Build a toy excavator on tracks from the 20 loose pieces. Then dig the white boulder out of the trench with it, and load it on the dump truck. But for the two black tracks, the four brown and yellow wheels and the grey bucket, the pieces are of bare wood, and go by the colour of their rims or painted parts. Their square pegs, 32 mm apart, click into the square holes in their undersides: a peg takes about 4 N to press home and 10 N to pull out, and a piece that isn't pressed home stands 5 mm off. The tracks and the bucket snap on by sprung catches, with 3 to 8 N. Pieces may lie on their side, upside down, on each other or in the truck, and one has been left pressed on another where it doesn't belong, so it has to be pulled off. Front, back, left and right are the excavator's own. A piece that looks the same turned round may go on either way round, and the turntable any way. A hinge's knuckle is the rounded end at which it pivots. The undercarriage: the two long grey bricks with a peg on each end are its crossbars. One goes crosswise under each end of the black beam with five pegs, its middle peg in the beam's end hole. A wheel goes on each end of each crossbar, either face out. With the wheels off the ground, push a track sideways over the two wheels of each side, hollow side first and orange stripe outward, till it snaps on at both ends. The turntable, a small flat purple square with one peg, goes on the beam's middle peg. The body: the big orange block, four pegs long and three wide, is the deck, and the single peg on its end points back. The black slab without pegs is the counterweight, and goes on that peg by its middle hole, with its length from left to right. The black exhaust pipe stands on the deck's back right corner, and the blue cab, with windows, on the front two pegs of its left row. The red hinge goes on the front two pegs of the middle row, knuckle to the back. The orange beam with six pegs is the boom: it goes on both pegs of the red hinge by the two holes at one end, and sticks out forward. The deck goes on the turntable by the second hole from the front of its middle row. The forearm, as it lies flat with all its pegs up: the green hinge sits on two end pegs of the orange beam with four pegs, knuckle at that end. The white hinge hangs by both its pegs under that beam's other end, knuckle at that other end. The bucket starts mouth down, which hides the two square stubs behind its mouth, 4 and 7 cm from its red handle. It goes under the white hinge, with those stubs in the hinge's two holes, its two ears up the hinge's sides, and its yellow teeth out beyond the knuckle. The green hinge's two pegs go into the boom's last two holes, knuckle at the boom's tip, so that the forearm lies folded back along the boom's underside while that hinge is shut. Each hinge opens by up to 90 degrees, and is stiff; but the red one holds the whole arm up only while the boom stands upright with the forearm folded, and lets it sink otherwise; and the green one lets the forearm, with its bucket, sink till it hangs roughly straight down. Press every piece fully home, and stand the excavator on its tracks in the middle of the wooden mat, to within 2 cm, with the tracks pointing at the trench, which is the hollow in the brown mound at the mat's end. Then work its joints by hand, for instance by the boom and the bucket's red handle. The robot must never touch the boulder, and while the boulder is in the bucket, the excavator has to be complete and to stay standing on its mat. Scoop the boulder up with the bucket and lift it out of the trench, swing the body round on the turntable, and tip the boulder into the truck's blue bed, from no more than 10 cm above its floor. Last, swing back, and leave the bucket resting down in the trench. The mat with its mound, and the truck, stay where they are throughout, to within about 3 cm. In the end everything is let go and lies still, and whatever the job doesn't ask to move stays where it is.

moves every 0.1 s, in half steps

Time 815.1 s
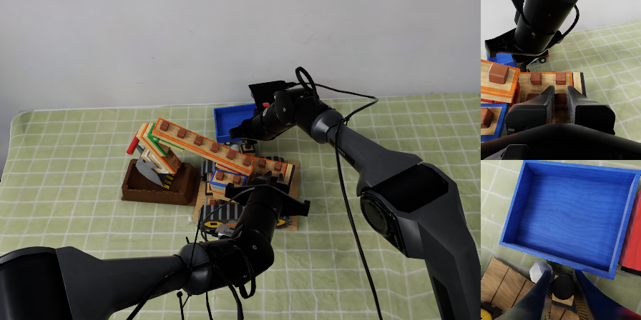C557 R496671375459585532588528539018 L509649335524551583596501472013

R473506490
R472506491
R472506491
R478506490
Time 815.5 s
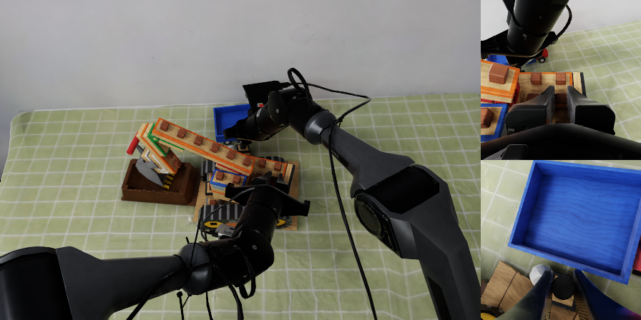C557 R493671375459585533588527539018 L509649335524551583596501472013

R480506490
R478506490
R480506490
R480506490
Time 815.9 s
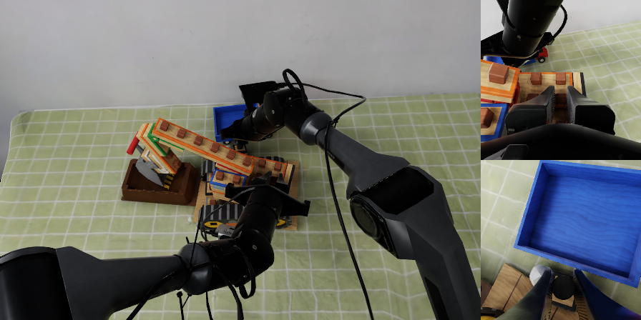C557 R491671375459585533588527539018 L509649335524551583596501472013

R481506491
R483506492
R487506491
R489506492
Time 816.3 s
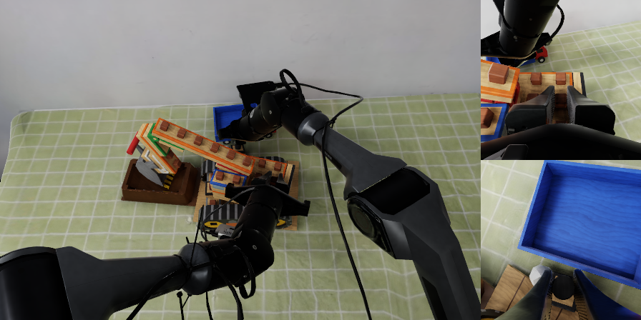C557 R490671375459585532588527539018 L509649335524551583596501472013

R489506492
R491506491
R491506491
R491508491
R492506493
R492506493
R492506493
R495506494
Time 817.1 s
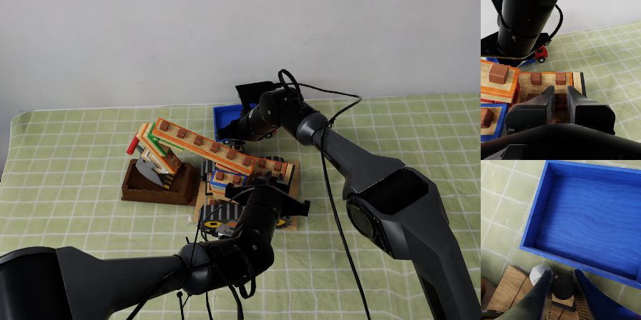C557 R490671375459585532588527539018 L509649335524551583596501472013

R495506494
R497506493
R492504493504498503490
R489504490509500505490
R484504490512500507490
R482502489516500510490
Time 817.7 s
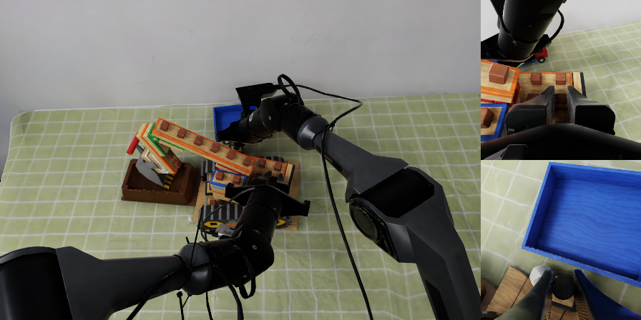C557 R489671374458583537588527540018 L509649335524551583596501472013

R478502490511500508490
R473502490504500505490
R472502491
R474504492
